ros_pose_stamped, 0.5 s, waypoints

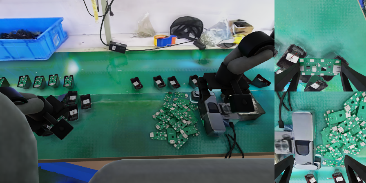R 356 -195 160, 0 -3 -100, 3 100 -3, 78. L 316 339 90, 18 4 -98, -81 58 -12, 59. Base. Camera 65 58 505, 69 0 -72, 0 -100 -1
right_pose: {position: {x: 0.3559, y: -0.1955, z: 0.1603}, orientation: {x: 0.016, y: 1.000, z: -0.016, w: 0.002}}
right_gripper: {position: 0.0779}
left_pose: {position: {x: 0.3160, y: 0.3392, z: 0.0904}, orientation: {x: -0.458, y: 0.884, z: -0.023, w: 0.089}}
left_gripper: {position: 0.0594}
base: {forward: 0.0000, left: 0.0000, turn_left: 0.000}

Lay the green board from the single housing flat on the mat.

right_pose: {position: {x: 0.3559, y: -0.1955, z: 0.1602}, orientation: {x: 0.016, y: 1.000, z: -0.017, w: 0.002}}
right_gripper: {position: 0.0776}
left_pose: {position: {x: 0.3601, y: 0.1573, z: 0.0776}, orientation: {x: -0.673, y: 0.739, z: -0.008, w: 0.014}}
left_gripper: {position: 0.0459}
